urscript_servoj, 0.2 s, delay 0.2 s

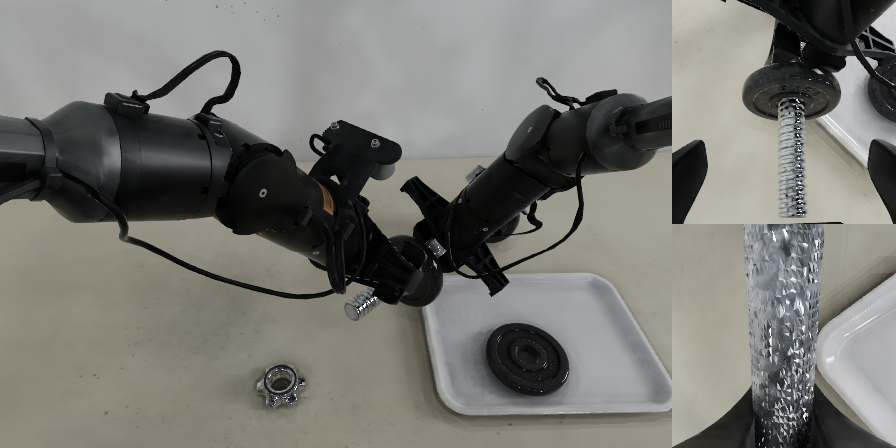R joints 14 118 -75 40 38 31, 416 -120 56, 19 43 -88, -68 -59 -43, 22. L joints -46 105 -71 0 21 -1, 340 -46 149, 42 -44 -79, -70 -72 3, 99. Camera 7 -10 487, 75 0 -66, -2 -100 -2
servoj([0.2362, 2.0609, -1.3134, 0.6980, 0.6708, 0.5376]) # right
rq_move(199) # right
servoj([-0.7947, 1.8386, -1.2312, -0.0082, 0.3637, -0.0258]) # left
rq_move(1) # left

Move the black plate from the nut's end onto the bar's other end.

servoj([0.2352, 2.0623, -1.3155, 0.6925, 0.6749, 0.5498]) # right
rq_move(255) # right
servoj([-0.7998, 1.8506, -1.2383, -0.0101, 0.3404, -0.0153]) # left
rq_move(0) # left
